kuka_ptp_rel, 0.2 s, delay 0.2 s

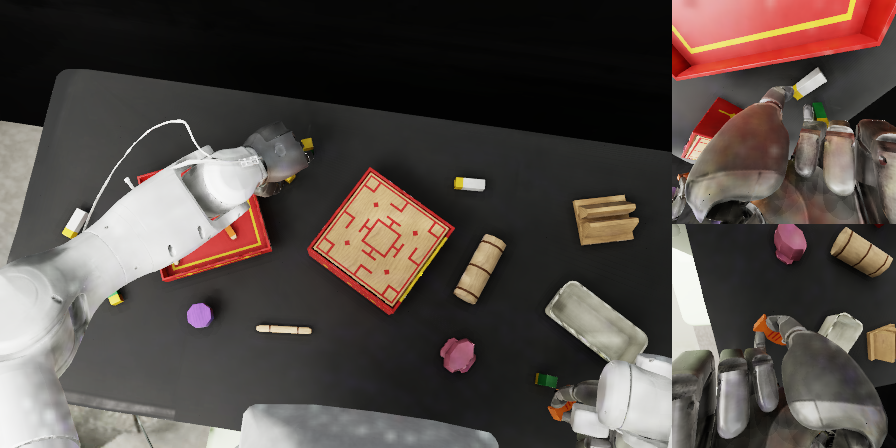R joints 129 -50 -84 115 42 -36 -33, 216 -310 90, -5 59 -81, 68 61 41, 11, tips -44 -85 192, -42 -103 193, -26 -77 96, -8 -80 90, 10 -87 79. L joints 75 -40 -8 67 -127 2 6, 521 183 36, 11 9 -99, 89 -44 6, 29, tips -47 77 194, -46 113 194, -25 79 99, -6 81 93, 14 87 84. Camera 257 46 1030, 19 3 -98, 18 -98 0

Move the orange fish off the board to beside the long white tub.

R: PTP_REL {A1 -5.47, A2 8.71, A3 -0.09, A4 -7.05, A5 10.58, A6 -4.01, A7 0.06}
R: GRIP(0.0)
L: GRIP(31.1)
